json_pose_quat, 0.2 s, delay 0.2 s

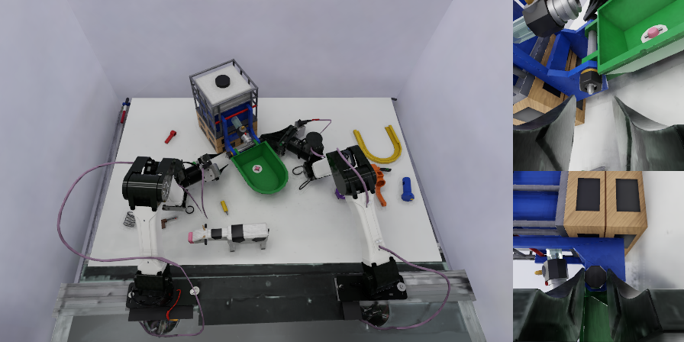R 530 -12 60, 59 81 1, 1 0 -100, 22. L 435 142 60, 50 -86 -1, -71 -41 -57, 39. Camera -169 60 981, 52 -3 -86, -3 -100 2
{"right": {"position": [0.530, -0.012, 0.060], "rotation": [0.673, -0.670, 0.218, -0.224], "gripper": 0.022}, "left": {"position": [0.435, 0.142, 0.060], "rotation": [0.153, 0.482, -0.520, 0.688], "gripper": 0.039}}

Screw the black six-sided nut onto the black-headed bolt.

{"right": {"gripper": 0.000}, "left": {"position": [0.434, 0.146, 0.066], "rotation": [0.282, 0.568, -0.423, 0.647], "gripper": 0.040}}
